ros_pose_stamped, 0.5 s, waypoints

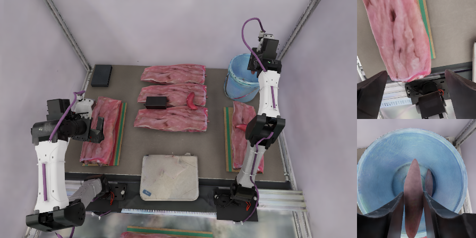R 592 -390 241, 79 -12 -59, -14 -99 2, 29. L 192 327 231, 49 -8 -87, -16 -99 0, 91. Camera -110 -48 968, 47 2 -88, 4 -100 0
right_pose: {position: {x: 0.5915, y: -0.3899, z: 0.2413}, orientation: {x: 0.891, y: -0.056, z: 0.449, w: 0.041}}
right_gripper: {position: 0.0288}
left_pose: {position: {x: 0.1920, y: 0.3271, z: 0.2310}, orientation: {x: 0.964, y: -0.077, z: 0.254, w: 0.021}}
left_gripper: {position: 0.0906}

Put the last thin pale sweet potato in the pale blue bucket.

right_pose: {position: {x: 0.6248, y: -0.3878, z: 0.1467}, orientation: {x: 0.911, y: -0.060, z: 0.407, w: 0.026}}
right_gripper: {position: 0.0000}
left_pose: {position: {x: 0.1918, y: 0.3272, z: 0.2309}, orientation: {x: 0.964, y: -0.077, z: 0.253, w: 0.021}}
